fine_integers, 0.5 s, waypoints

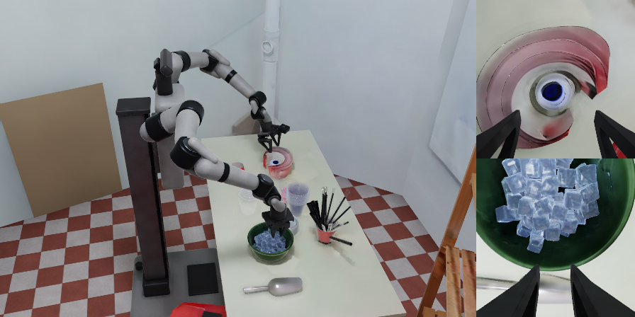R 357 -410 122, 0 0 -100, 99 14 0, 27. L 457 161 126, 28 -25 -93, -66 -75 0, 66. Camera 63 -1591 1285, 11 82 -56, 99 -13 0
35682,-41011,12246,20518,23744,56,2697,45656,16082,12592,27658,-10491,5399,6615

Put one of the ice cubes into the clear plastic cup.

36325,-40405,10855,12762,28750,-34,2647,45662,16074,12598,27653,-10494,5400,6597
